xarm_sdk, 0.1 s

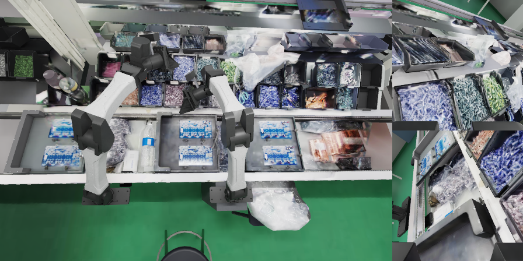R 371 -53 208, -21 87 -46, 70 -19 -69, 24. L 561 -23 292, 63 -68 -38, -46 -71 54, 3. Camera 36 -67 956, 31 -6 -95, -1 -100 6
right.set_servo_cartesian([371.5, -52.6, 208.4, -123.5, -34.3, 34.1])
right.set_gripper_position(276)
left.set_servo_cartesian([560.7, -23.4, 291.9, 125.0, -49.2, 14.6])
left.set_gripper_position(35)

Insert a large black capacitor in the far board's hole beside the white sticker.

right.set_servo_cartesian([398.3, -51.7, 221.2, -112.2, -47.0, 27.7])
right.set_gripper_position(272)
left.set_servo_cartesian([540.6, -22.4, 301.0, 115.7, -49.3, 13.5])
left.set_gripper_position(0)
